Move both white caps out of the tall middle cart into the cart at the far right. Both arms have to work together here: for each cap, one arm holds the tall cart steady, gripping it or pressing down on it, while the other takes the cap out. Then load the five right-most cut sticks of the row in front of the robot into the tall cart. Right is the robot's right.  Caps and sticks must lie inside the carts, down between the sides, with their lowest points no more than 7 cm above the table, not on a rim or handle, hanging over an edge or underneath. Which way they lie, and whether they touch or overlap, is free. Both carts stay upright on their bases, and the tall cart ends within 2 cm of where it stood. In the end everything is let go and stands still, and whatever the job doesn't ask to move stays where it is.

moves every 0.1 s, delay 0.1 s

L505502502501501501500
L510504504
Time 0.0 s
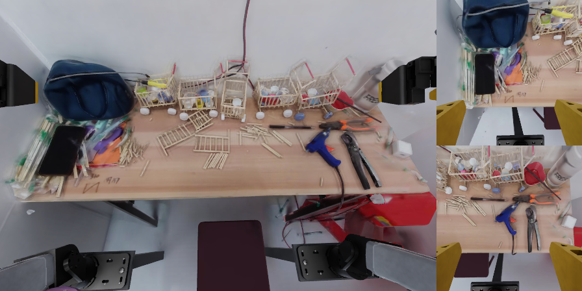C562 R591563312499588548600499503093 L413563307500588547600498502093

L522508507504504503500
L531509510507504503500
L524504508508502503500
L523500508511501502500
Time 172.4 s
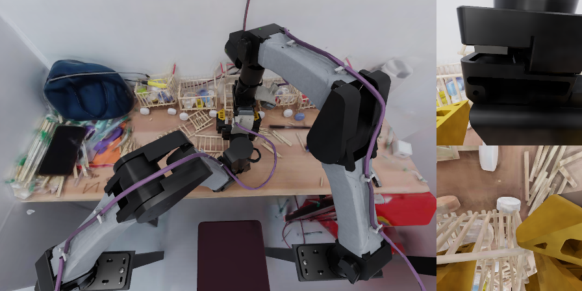C562 R523624349494600504502504400057 L520617347500493600600500500081

R495485505504499504500
R495485500503499503500
R495485498502499503500
R495485497501499503500
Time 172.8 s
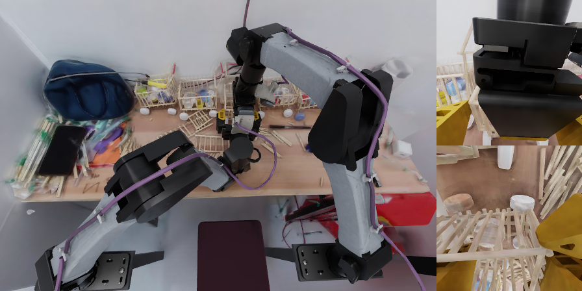C562 R522624352492599508501508400057 L521617347500493600600500500081

R496486497501499503500
R496485497501499503500
R496485497501499503500
R496482496502499503495
R496479496502499503495
R499479493501499501492
R501479491500499500492
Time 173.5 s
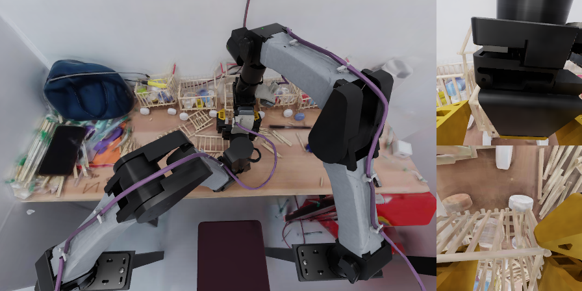C562 R523624351492599507501507400051 L521617347500493600600500500081

R505481488498499498492
R508483485497499497500
R511487482495499495500
R514490478493499493500
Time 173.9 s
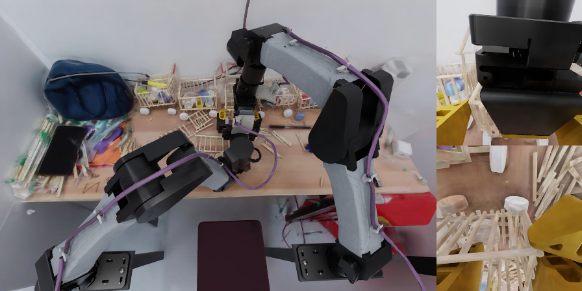C562 R523624350493600505501505400043 L521617347501493600600500499081

R513490479493499493500
R512493478492499493500 L498500500
R511495478492499494500 L497500501
R510498479492499494500 L497500501
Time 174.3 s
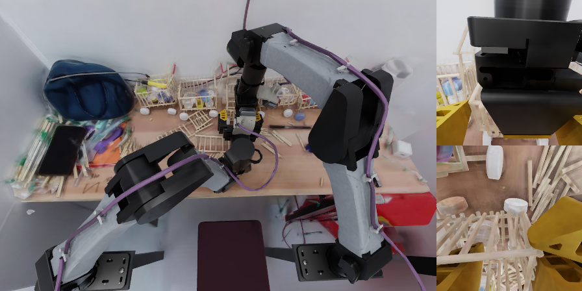C562 R525624350496600504501504400043 L522617346502493600600500498081

R509501480491499494500 L497500501
R509502480491499495500 L497500501
R508504480491499494500 L497500500
R508507481490499494500 L497500501
R508509481490499494500 L497500501
R508511480490499494500 L497500501
R508513480489499494500 L497500500
R508513480489499494500 L497500500
R508513480489499494500 L497500500
R508512480489499494500 L497500500
R508512480489499494500 L497500500
R508512480489499494500 L497500500
R508512480490499494500 L497500500
R508512481490499494500 L497500501
R508512481490499494500 L497500501
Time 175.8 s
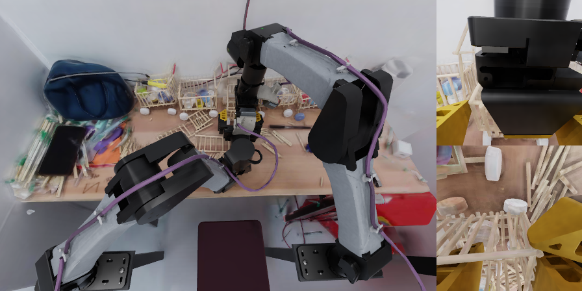C562 R525624349496600504501504400043 L522617346502493600600500498081

R508512481490499494500 L498500501
R508512481490499494500 L498500501
R508512481490499494500 L498500501
R508512481490499494500 L498500501
R508512481490499495500 L498500501
R508511482491499495500 L498500501
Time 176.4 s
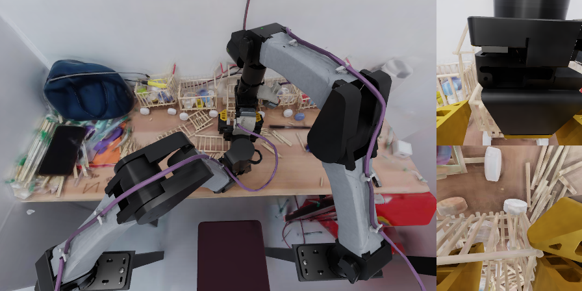C562 R525624349497600503501503400043 L522617346502493600600500498081

R508511482491499495500 L498500501
R508511482491499495500 L498500501
R508511482491499495500 L498500501
R500500500500500500500 L498500501
L498500501
L498500501
L498500501
L498500501
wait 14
R499493499501500501500
R497486499503499501500
R496482499504499502500
R494477499505499502500
R499478499504499500495
R502479498503500498495
R503480495501499495495
R503482494501499493500
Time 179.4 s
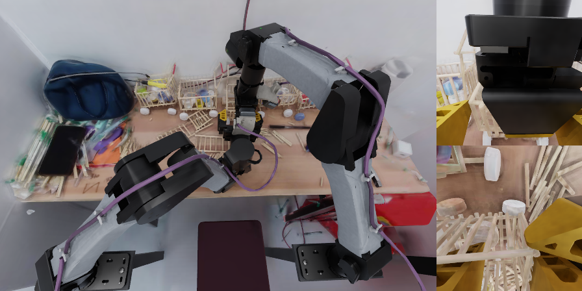C562 R525623348499600503502503400038 L522617346501493600600500499081

R502484495501499495500
R503488493500499494500 L502500499
R503489493499499494500 L503500499
R503490493499499494500 L503500499
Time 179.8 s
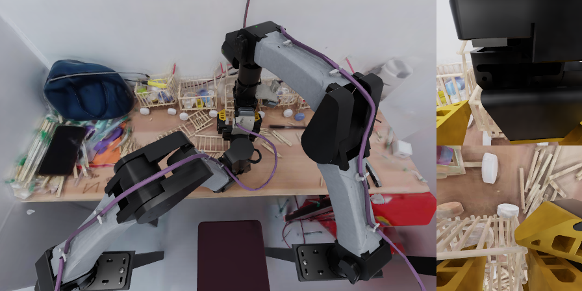C562 R525623347505600502504502400037 L521617346500493600600500500081

R503491494499500496500 L503500499
R502492495 L503500499
R502491497 L504500499
R500489498 L504500499
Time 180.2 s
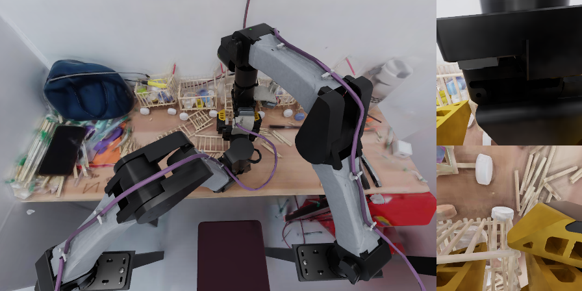C562 R525624346509600500506499400037 L521617346500493600600500500081

R500489498 L504500499
R500489498 L504500499
R500489498 L504500499
R500489498 L504500499
R501489498 L504500499
R501489498 L504500499
R501490499 L504500499
R501490498 L504500499
R501490499 L504500499
R501490499 L503500499
R501490498 L503500499
R500490499 L503500499
R500490499 L503500499
R500490499 L503500499
R500490499 L503500499
R500490499 L502500499
R500490499 L502500499
R499490499 L502500499
R499490499
R499490499
R499490500 L502500499
R499490500
R499490500
R499490500
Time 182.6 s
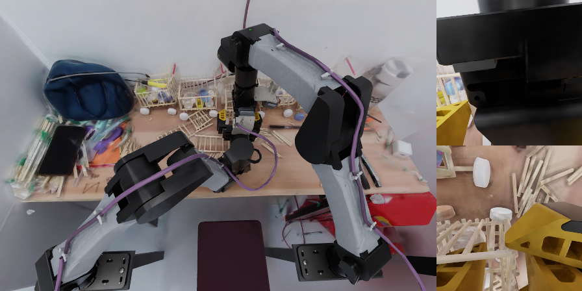C562 R526624345510599499505499400037 L521617346501493600600500499081

R499490501
R498490501
R498490501
R497490502
R497490503 L502500500
R497490503503500502500 L504500501
R497490504503500502500 L505500501
R497491504503500502500 L506500501
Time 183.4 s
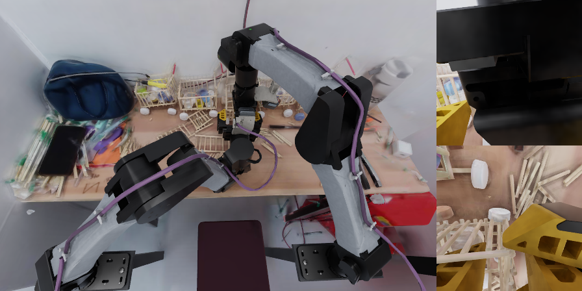C562 R526624345511599499505498400037 L521617346501493600600500499081

R497492504503500502500 L506500502
R496494504502499502500 L507500502
R496497504 L506501501
R495500504502499502500 L505501501
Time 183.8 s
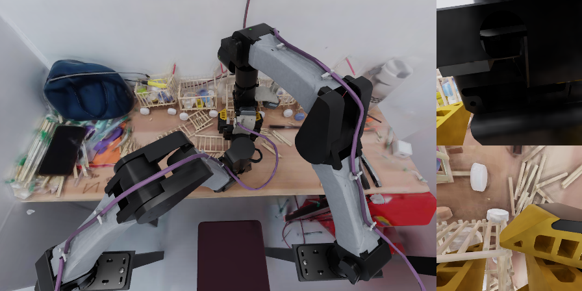C562 R527624344512599498504497400037 L522617346501493600600500499081

R494502505501499502500 L505501500
R494504505 L504501501
R495506505 L504501501
R495506505 L504501501
R495506505 L505501500
R495506505 L504501500
R494506505 L503501500
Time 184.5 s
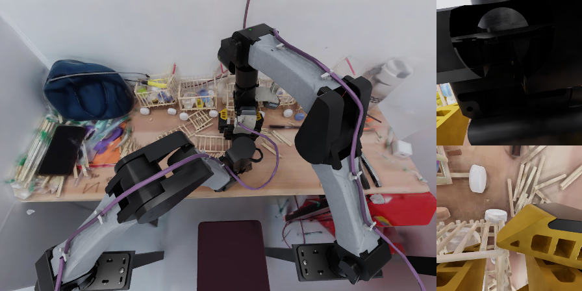C562 R527624344513599498504497400037 L522617347501493600600500499081

R494506505 L502501500
R494506505 L502501500
R494505506 L502500500
R494504506 L502500500
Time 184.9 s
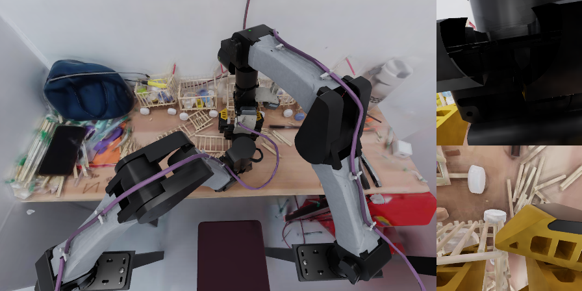C562 R527625344514599497504497400037 L523617347501493600600500499081

R494504506
R494504505
R493504505501499503500
R494503506501500503500
R494503506501500503500
R493501506502499503500
R492499506502499503500
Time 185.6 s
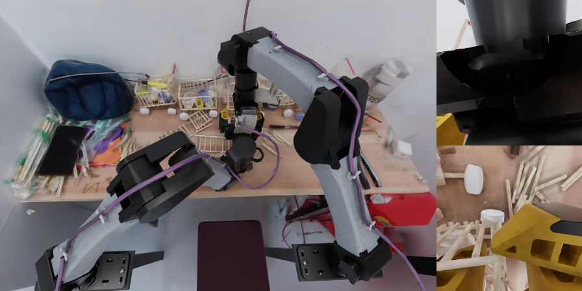C562 R528626344514599496504495400037 L523617347501493600600500499081

R493498506502499503500
R494498507502500503500
R494497506502500503500
R494497505502500503500
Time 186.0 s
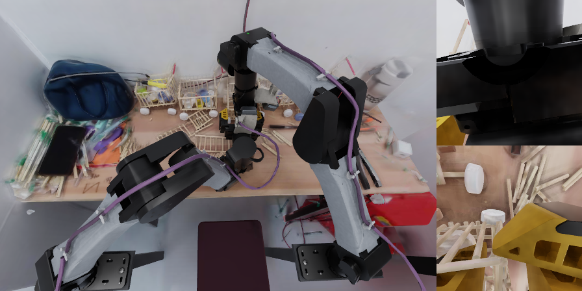C562 R527627344514599496504496400037 L523617347501493600600500499081

R494496505502500503500
R495496505502500503500
R495496505502500503500
R494496505502500503500
R494496507503500503500
R494495509505500503500
R492493513506500505500
R490491516508500506500
R488489519510500507500
R485488521511500508500
R483486523512500509500
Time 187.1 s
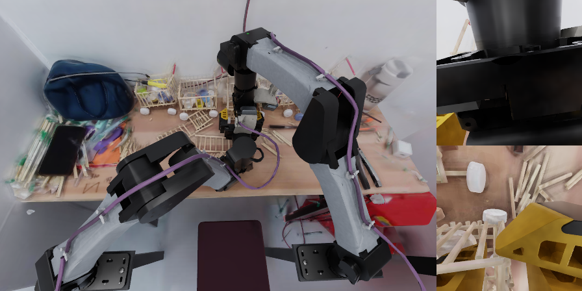C562 R527627345513599498504497400037 L523617347500493600600500500081

R482484524513500510500
R483482522513500510500
R485481520512500509500
R487480516510500508500
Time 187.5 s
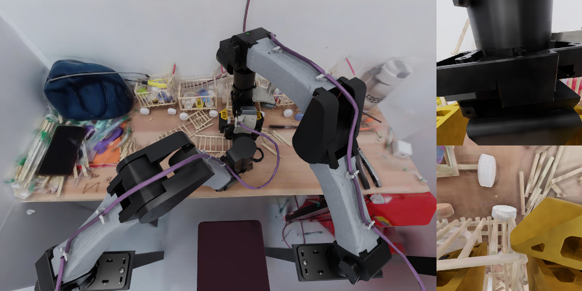C562 R525627348511599502504501400037 L522617347500493600600500500081

R488478514509500508500
R488477514510500508508
R488475514510500508508
R488475514510500508505
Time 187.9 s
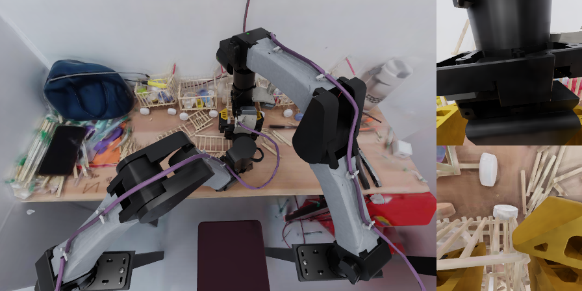C562 R525627348511599502504501400044 L522617347500493600600500500081

R488474515510500508500
R488473515510499508500
R488471515511499509500
R488470515511499509500
R488469515511499509500
R488468514511499509500
R488467514511499509500
R488467514511499509500
R488467514511499509500
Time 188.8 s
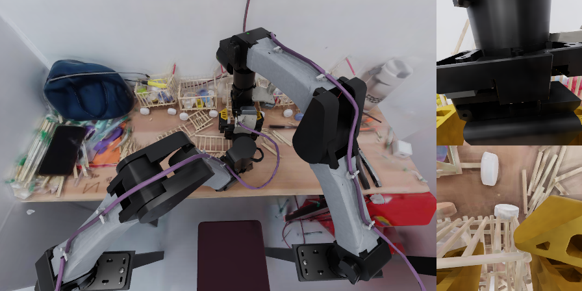C562 R525627348510599502504502400044 L522617347500493600600500500081

R488467513511499509500
R488467513511499509500
R488468513511499509500
R489469513510499508500
R489470512510499508500
R489471512510499508500
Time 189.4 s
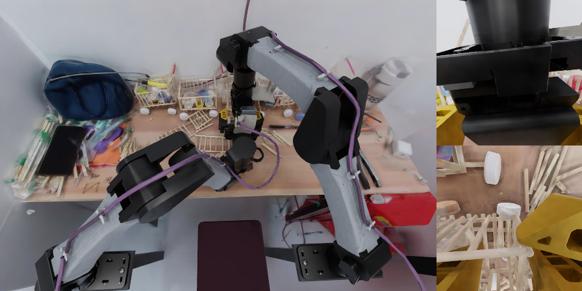C562 R525626349510599504504503400044 L522617347500493600600500500081

R489471512510499508500
R490471512510499508500
R490471511509499508500
R490471511509499508500
R489470511509499508500
R490471511509499508500
R489470511509499508500
R489470511509499508500
R500500500500500500500
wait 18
R499491500502500501500
R499483500503500502500
R499476501504500503500
R499468502506500504500
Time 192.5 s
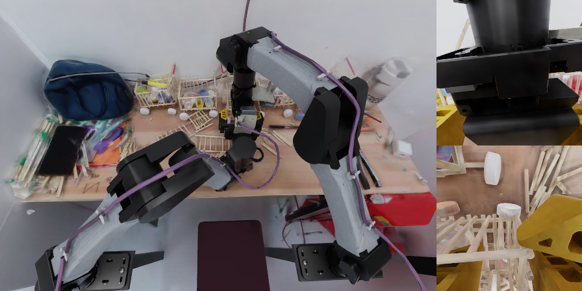C562 R525626349510599504504503400044 L522617347500493600600500500081

R498465502507500504500
R497463503508500505500
R498467502507500504500
R499474502505500503500
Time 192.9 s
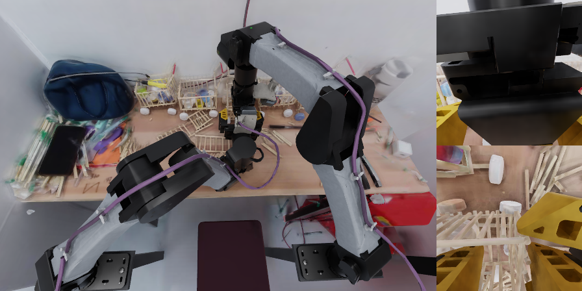C562 R525622349508599507504507400044 L522617347500493600600500500081

R499482501503500502500
R500487501503500502500
R499490502502500502500
R499493502
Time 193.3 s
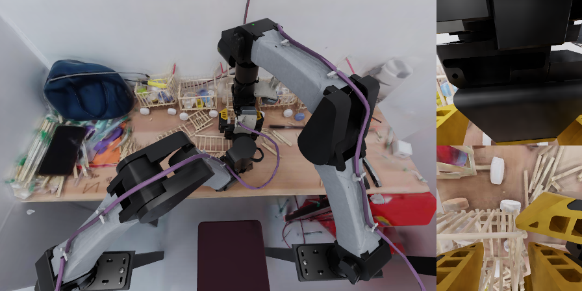C562 R525621349509599506504506400044 L522617347500493600600500500081

R498492502
R498495502502500501500
R497495503
R497494504502500502500
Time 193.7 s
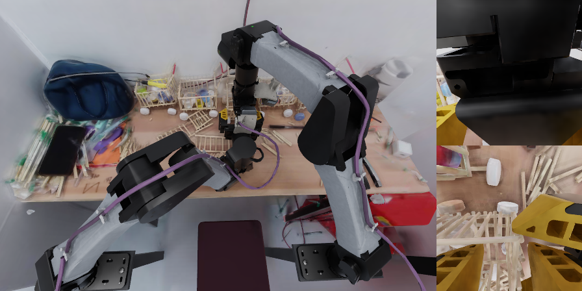C562 R525622348509599505504505400044 L522617347500493600600500500081

R497494504
R497493504503500502500
R496494504503500502500
R497494504502500502500
R497494504502500502500
R497493504503500502500
R497493504503500502500
R497494504502500502500
R497494504502500502500
R497494504503500502500
R496493504503500502500
R497494504502500502500
R497494504
R497493504503500502500
R496494504503500502500
R497490506504500503506
R497486509505501503506
R497487511506501504511
R497488513506501504508
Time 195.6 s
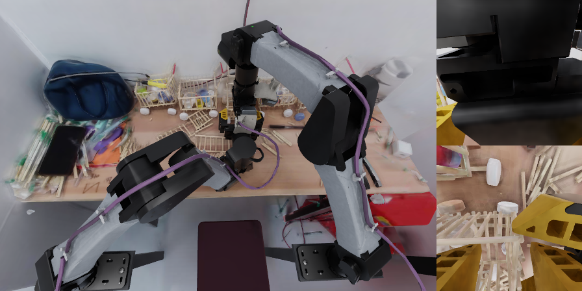C562 R525622348509599505504505400051 L522617347500493600600500500081

R497490514506501504513
R498492516507501504509
R497495515506501504505
R497498514505501503500
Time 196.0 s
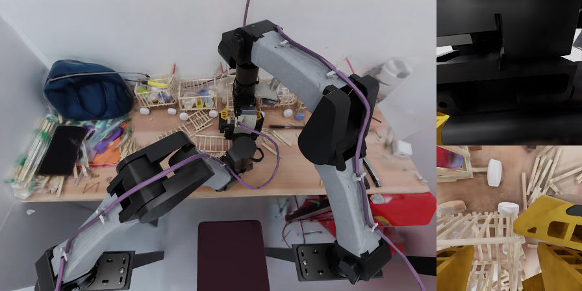C562 R526622349509599506503505400065 L522617347500493600600500500081

R496501513504501503500
R496504512504501502500
R496504512504501502500
R496507512503501502500
R497510512502501502500
R497510512
R497511511
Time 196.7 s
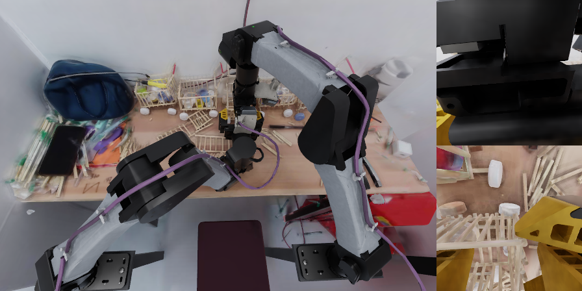C562 R526624349509599505503504400065 L522617347500493600600500500081

R496509512503501502500
R496508511503500502500
R496509511502500502500
R496508511503500502500
R496508511503501502500
R496508511503500502500
R496508511503500502500
R496508511503500502500
R496508511503501502500
R496508511503500502500
R497508510
R497508510
R497508510
R497508510
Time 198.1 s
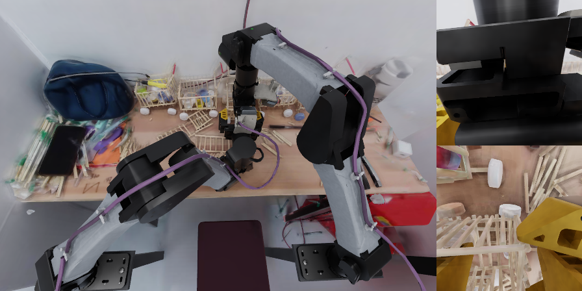C562 R526624349509599505503505400065 L522617347500493600600500500081

R497508510
R497508510
R497508510
R497508510
R497508510
R497508510
R495505508502500503500
R492503506502500504500
R491502506502500505500
R489500506502500506500
R487499506502500508500
R486498506502499509500
R484497506502499509495
R483495506502499510495
R483494506502499511493
R484492506503499510500
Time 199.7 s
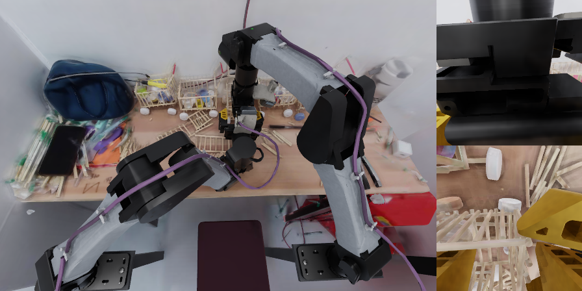C562 R523624349504600504503504400059 L522617347500493600600500500081

R487491506503499508500
R490490506503499507500
R492488505504499506500
R492487506504500505500
